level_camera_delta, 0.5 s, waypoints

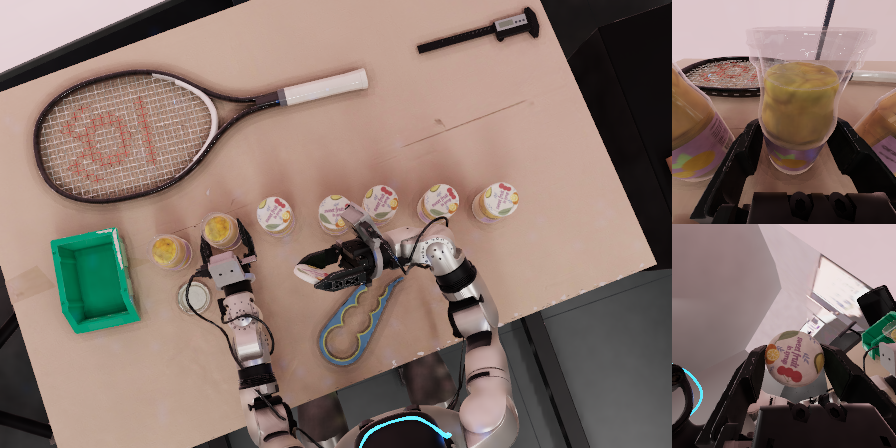R -35 1102 38, -87 -41 -28, -50 74 44, 58. L -204 1336 128, -28 16 95, 96 -4 29, 60. Camera 1392, 0 99 10, 100 0 0

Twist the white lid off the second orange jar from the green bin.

R498503497500499499486 L503502501501501504520
